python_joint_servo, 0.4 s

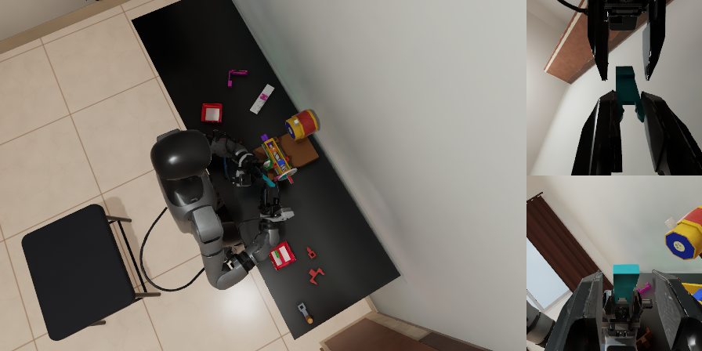R joints 6 -42 1 -21 83 17 51, 225 -92 214, 44 83 35, 77 -16 -61, 37. L joints -16 28 -33 -10 105 -8 47, 218 -49 196, 21 -85 49, 77 -16 -61, 18. Camera 87 -322 1257, 12 25 -96, 90 -44 0
right.servo_j([0.097, -0.728, 0.026, -0.358, 1.448, 0.292, 0.884])
right.gripper.move(0.037)
left.servo_j([-0.285, 0.490, -0.583, -0.176, 1.837, -0.140, 0.827])
left.gripper.move(0.018)

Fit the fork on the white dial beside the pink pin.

right.servo_j([0.118, -0.662, 0.032, -0.376, 1.444, 0.251, 0.864])
right.gripper.move(0.024)
left.servo_j([-0.286, 0.492, -0.583, -0.176, 1.836, -0.139, 0.828])
left.gripper.move(0.000)
